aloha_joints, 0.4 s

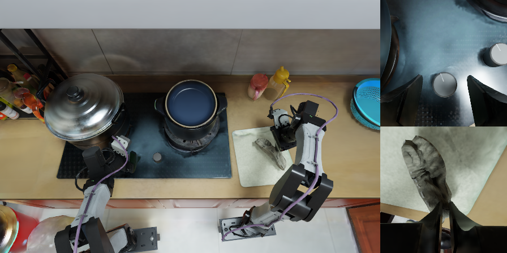R joints -32 98 78 -61 -11 -46, 277 -395 105, 24 8 -97, 25 -97 -2, 9. L joints 13 77 29 7 40 28, 326 208 66, 71 -49 -50, -56 -83 1, 65. Camera 6 1 938, 44 -5 -90, -11 -99 1
[0.228, 1.346, 0.511, 0.122, 0.696, 0.493, 0.75, -0.562, 1.712, 1.369, -1.068, -0.194, -0.800, 0.11]

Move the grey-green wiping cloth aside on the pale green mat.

[0.228, 1.346, 0.511, 0.122, 0.696, 0.493, 0.76, -0.778, 1.805, 1.547, -1.110, -0.231, -0.803, 0.00]
